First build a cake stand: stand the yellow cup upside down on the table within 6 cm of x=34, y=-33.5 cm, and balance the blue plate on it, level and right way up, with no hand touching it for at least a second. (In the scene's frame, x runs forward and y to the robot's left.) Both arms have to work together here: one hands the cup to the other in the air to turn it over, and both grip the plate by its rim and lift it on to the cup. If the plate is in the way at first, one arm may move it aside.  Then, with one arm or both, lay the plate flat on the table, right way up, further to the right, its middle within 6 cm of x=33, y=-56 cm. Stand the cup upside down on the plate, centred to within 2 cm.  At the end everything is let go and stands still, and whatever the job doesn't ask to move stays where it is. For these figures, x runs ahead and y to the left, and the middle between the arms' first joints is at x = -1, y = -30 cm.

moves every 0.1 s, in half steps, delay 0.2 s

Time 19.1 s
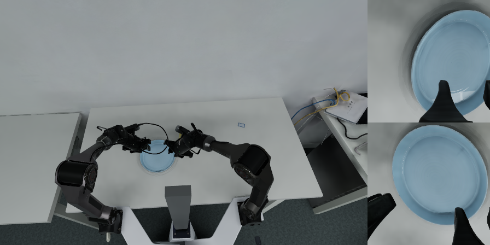C556 R478727356457589514585545472025 L445730362537592513592461510039

L495494484493490490492
L501492494
L504492495
L504492495
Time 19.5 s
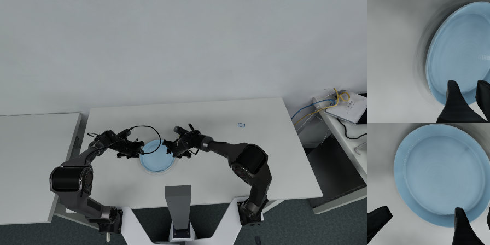C556 R477728356457589514584546472025 L441730358542590513587456524025

L504492495
L502494496
L501496497
hold
